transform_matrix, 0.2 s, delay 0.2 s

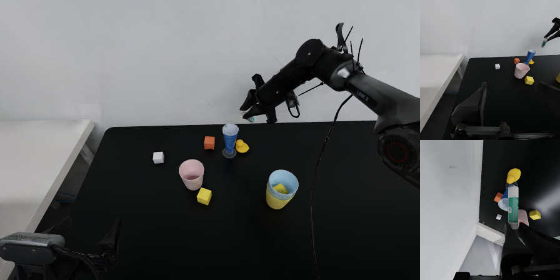R 484 -60 214, 18 57 -80, -92 -20 -34, 18. L 175 282 205, 93 -10 -35, -10 -99 2, 100. Camera 20 33 629, 66 2 -75, -1 -100 -4
right matrix: 0.356 -0.918 0.176 0.484 -0.795 -0.199 0.573 -0.060 -0.491 -0.344 -0.801 0.214; gripper: 0.018
left matrix: 0.353 -0.100 0.930 0.175 -0.016 -0.995 -0.101 0.282 0.936 0.021 -0.352 0.205; gripper: 0.100

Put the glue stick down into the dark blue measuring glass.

right matrix: 0.147 -0.979 0.141 0.488 -0.649 0.012 0.761 -0.033 -0.747 -0.203 -0.633 0.230; gripper: 0.011
left matrix: 0.352 -0.100 0.930 0.175 -0.015 -0.995 -0.101 0.282 0.936 0.022 -0.352 0.205
